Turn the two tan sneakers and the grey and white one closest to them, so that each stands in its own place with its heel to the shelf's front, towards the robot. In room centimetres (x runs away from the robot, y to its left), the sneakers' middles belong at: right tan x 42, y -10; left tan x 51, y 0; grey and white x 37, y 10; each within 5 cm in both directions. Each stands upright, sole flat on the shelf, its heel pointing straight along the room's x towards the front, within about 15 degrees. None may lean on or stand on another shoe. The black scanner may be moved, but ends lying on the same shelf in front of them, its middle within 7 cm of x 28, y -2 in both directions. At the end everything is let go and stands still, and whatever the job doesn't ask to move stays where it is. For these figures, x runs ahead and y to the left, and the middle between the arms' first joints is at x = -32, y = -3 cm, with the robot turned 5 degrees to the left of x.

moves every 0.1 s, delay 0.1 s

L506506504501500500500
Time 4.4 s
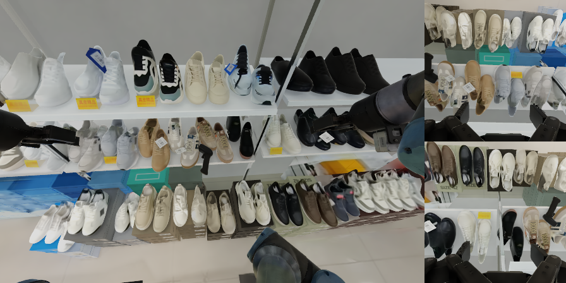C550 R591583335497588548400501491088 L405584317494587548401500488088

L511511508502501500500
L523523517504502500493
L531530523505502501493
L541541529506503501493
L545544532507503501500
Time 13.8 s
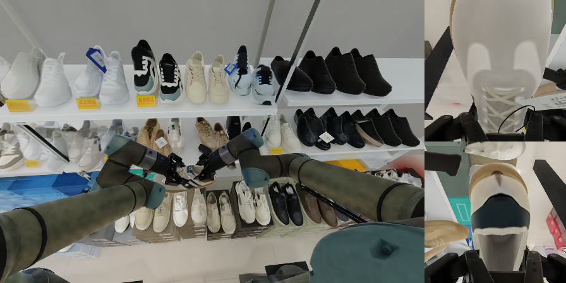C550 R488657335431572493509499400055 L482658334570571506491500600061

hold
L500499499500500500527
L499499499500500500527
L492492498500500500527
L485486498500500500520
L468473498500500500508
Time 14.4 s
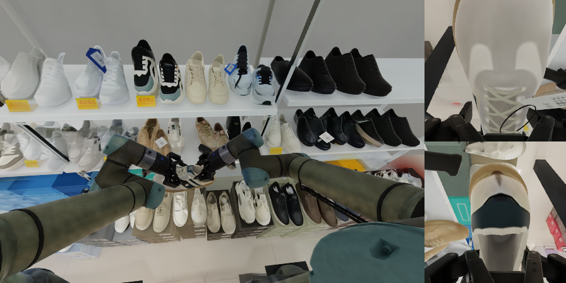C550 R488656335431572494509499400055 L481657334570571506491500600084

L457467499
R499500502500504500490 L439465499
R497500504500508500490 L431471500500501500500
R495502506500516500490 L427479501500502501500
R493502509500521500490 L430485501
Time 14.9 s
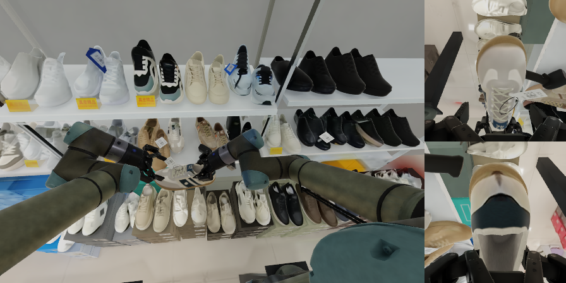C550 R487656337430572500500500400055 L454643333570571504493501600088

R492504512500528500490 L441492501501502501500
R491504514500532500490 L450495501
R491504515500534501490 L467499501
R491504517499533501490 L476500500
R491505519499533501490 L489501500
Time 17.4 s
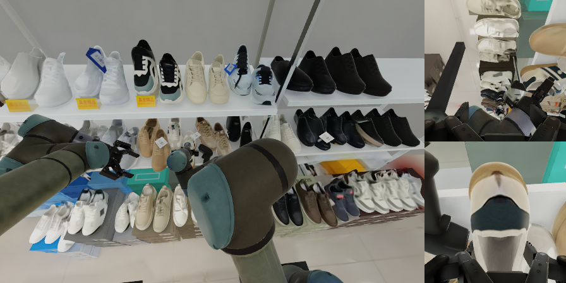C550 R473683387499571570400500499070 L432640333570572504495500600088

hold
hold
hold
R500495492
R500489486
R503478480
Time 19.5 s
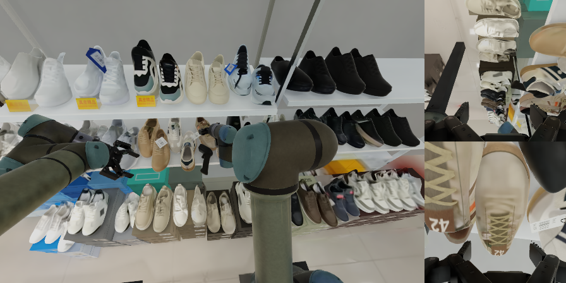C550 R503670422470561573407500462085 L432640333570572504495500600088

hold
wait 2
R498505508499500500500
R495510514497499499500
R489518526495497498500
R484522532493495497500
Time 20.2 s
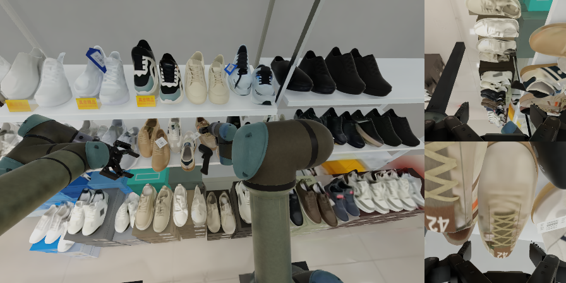C550 R501673427470564571408500461085 L432640333570572504495500600088

R483523534494495497500
R484521528494495498500
R489515519496497498500
R491510514497498499500
R496504506499499499460
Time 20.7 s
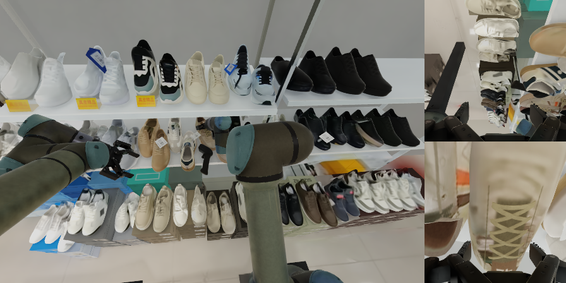C550 R495681439468570564410500456085 L432640333570572504495500600088

R498501503500499500460
R499499500500499500460
R500499500500500500460
R500500500500500500460
R500500500500500500460
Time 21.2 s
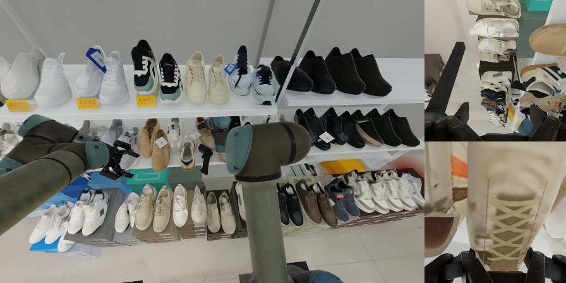C550 R495681439468571563411500455063 L432640333570572504495500600088

R500500500500500500460
R500493503503502502490
R501487506506503504490
R501476508510505507490
R501472508512505508490
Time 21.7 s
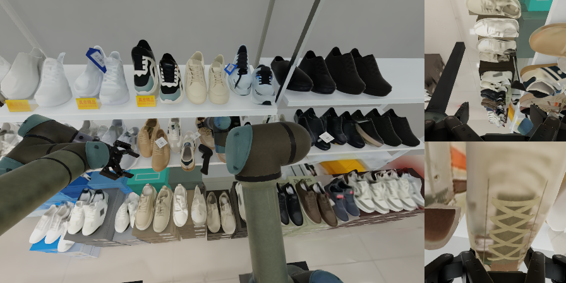C550 R495677441467565568410499457063 L432640333570572504495500600088

R499462506515504509490
R497457504517502509490
R495450492518496508490
R494444483519491507490
R497447463516485503490
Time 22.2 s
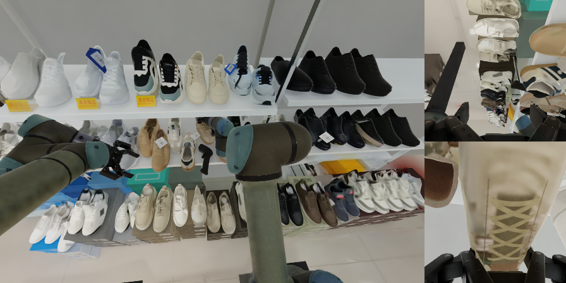C550 R493658440459541581410497456063 L432640333570572504495500600088

R500453450512482501490
R502469434504481498490
R501480429499481497490
R498493425494481494490
R497498425492481492490
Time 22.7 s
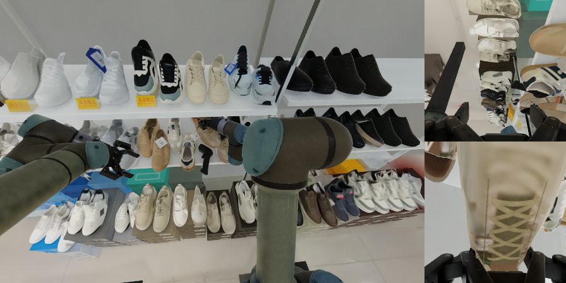C550 R494645412437537569427502432063 L432640333570572504495500600088

R495503424491480490490
R494504424491479490490
R493506424492476490490 L509500500
R492506424493475490490 L519500501
R492508424495473490490 L539500503
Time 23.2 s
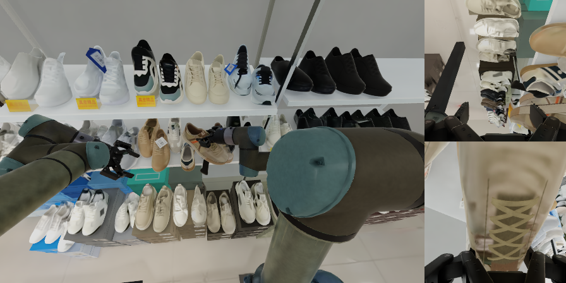C550 R492648377426556538455500411063 L435641333569572504495500600088

R491508424496472490490 L551499504
R491508429498472491490 L561499504
R491507433498473492490 L562498504
R493506446499477493490 L554499504
R494505454500480494490 L546499504
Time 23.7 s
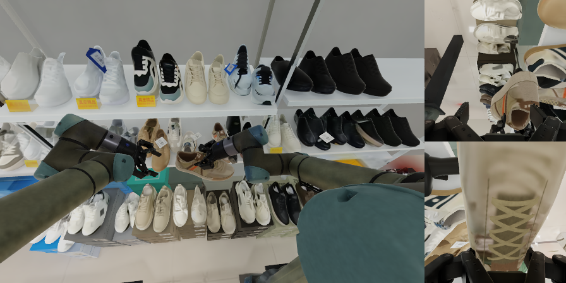C550 R489653345427568503495499400063 L460640335570572504495500600088

R496502471501487496490 L530501502
R497501479501491498490 L522500501
R498500491500496499490 L509500500
R498500495 L505500501
hold
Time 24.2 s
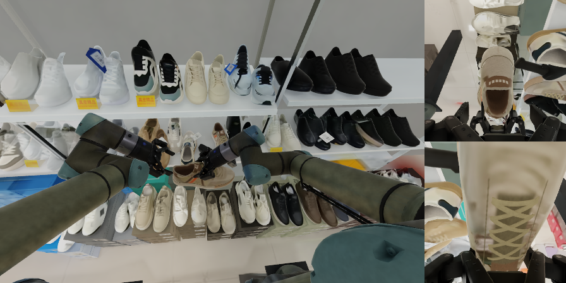C550 R488654337430571494509500400063 L469640336569572504495500600088

hold
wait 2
L506506500
L512513499
L523526498
L529533498
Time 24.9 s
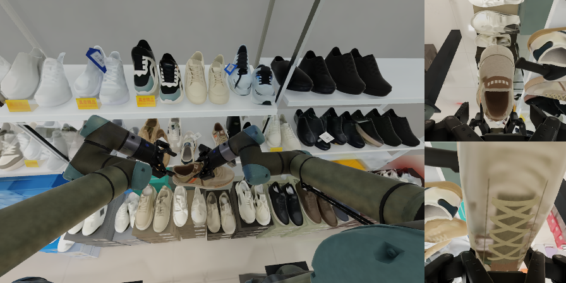C550 R488654337430571494509500400063 L473644336570572504494499600088

L531534499
L527529499
L519520500
L513515499
L506507500499500501460
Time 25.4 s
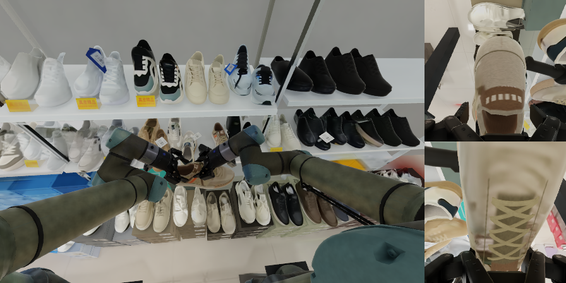C550 R488653337430571494509500400063 L484656337570572504495500600088

L502503499499501501460
L500499500500501500460
L500498500501500500460
L501498499500500499460
L501499499500500500460
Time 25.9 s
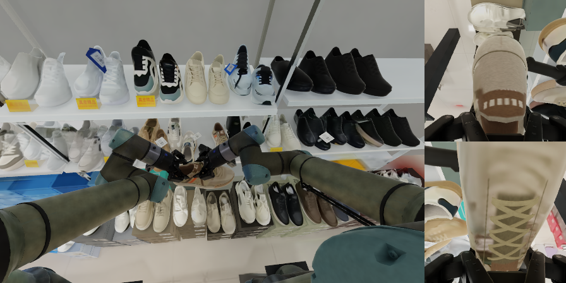C550 R488653337430571494509500400063 L484657337569573504495500600060

L501499499500500499460
hold
hold
hold
hold
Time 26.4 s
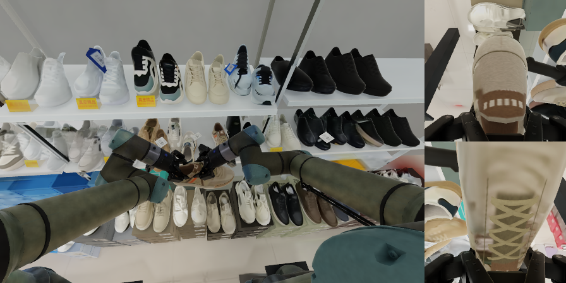C550 R488653337430571494509500400063 L484657337569572504494500600060

R501500500500500500525
R502499500500500500525
R508493501500500500525
R514488501500500500520
R529478503500500500507
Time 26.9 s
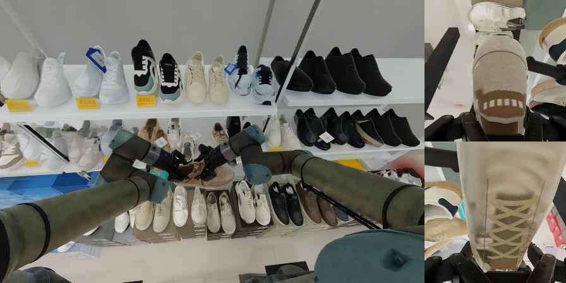C550 R490651337429571494509500400088 L484656337569572504495500600060

R541473503
R558473504 L501500503500496500490
R566478504 L502499507500492500490
R573485504 L505499515500483500490
R573490505 L507499520500477499490
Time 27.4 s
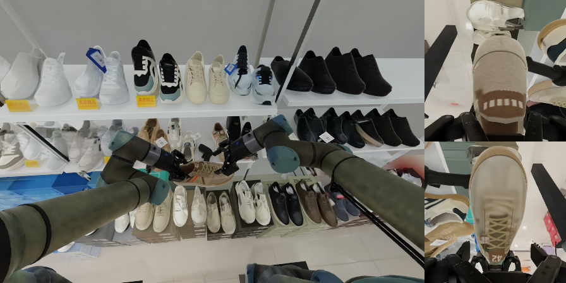C550 R514640339429570494509500400088 L485656339569572510486500599060

R575496504 L510499526500470499490
R575498504 L510499530500468499490
R570500503500500499500 L511498534500466499490
R565502503 L510498536501466498490
R553503502 L510498540501466498490
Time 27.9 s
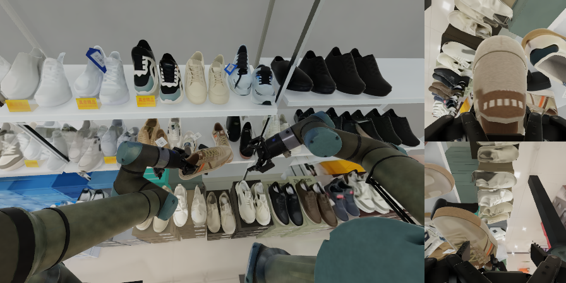C550 R546639341430571494509500400088 L490655353557570543440500580059

R545503502 L510499543502466498490
R529503501 L510499550502467498490
R521503501 L510499554503467498490
R509502500 L509500560503470499490
R505501500 L508502561503471499490
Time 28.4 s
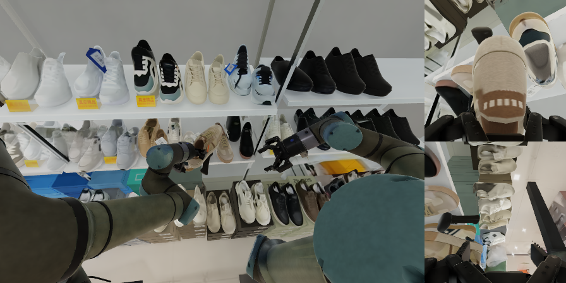C550 R560640342430571494509500400088 L494655375529567568408500539059

L506504562504475499490
L505505561504478499490
L503509562504481500490
L502512563504483500490
L501517561502485500490
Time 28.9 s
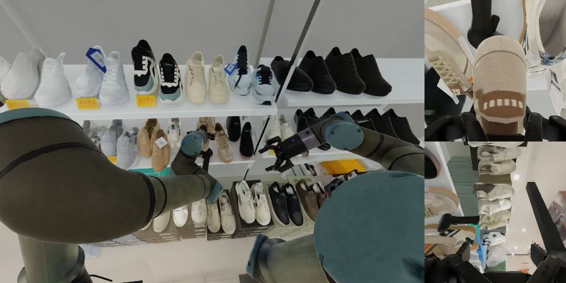C550 R560640342430571494509500400088 L495658404504562578400500506059

L501520558501488500490
L502527552498492500490
L502534547496495500490
L503537535493498500490
L502536527493499500490
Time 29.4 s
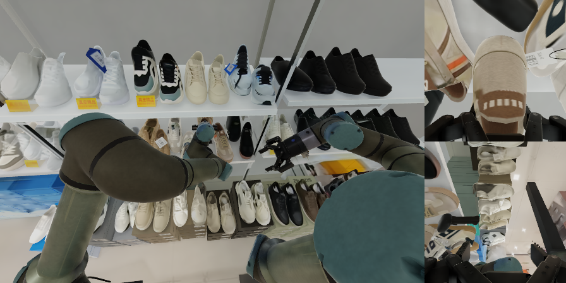C550 R560640342430571494509500400088 L497670426495565576400500494059

L501531515493500500490
L501527511494501500490
L500521505495501500490
L500517504496500500490
L499510502498499500514
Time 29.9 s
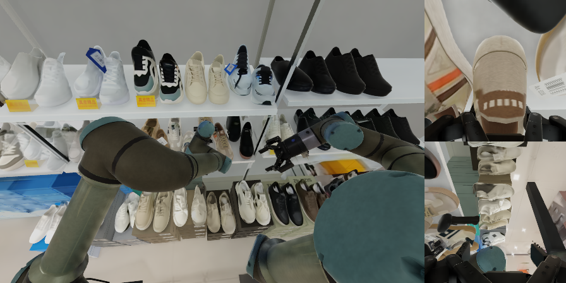C550 R560640342430571494509500400088 L497682431496572570400500495059

L499505501499500500514
L499501501500500500514
L499501501500500500510
hold
hold
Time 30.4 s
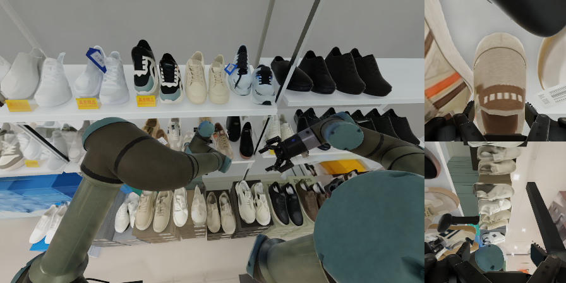C550 R560640342430571494509500400088 L497683431496572569400500494073

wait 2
L499495493
L500490487
L502482477
L504478473
L511476462501499500507
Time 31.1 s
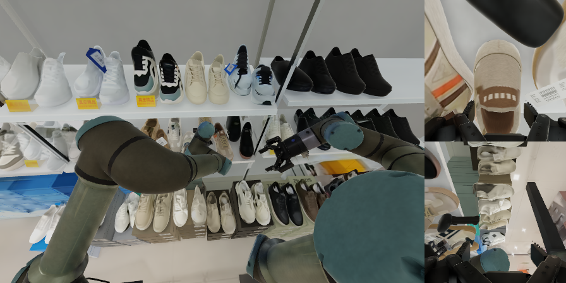C550 R560640342430571494509500400088 L497679424496572569400500494073

L517475456501498500507
L532479450502496500507
L541483448503494500500
L549491453504494500500
L548494460504494500500
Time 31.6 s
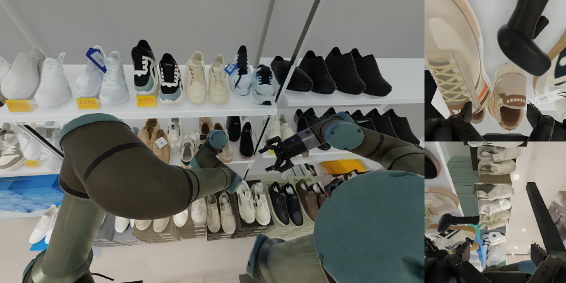C550 R560640342430571494509500400088 L512671403491570571401500487080

L542499472503495500500
L537500479502495500500
L526501489502496500500
L520503493
L509502498
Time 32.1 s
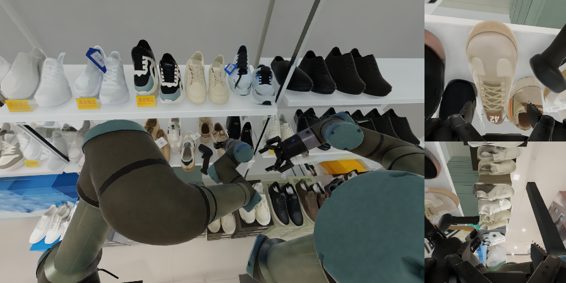C550 R560640342430571494509500400088 L527671395486567573402500481080

L504501499
hold
hold
L499505507
L497511515499499500500
L495521529
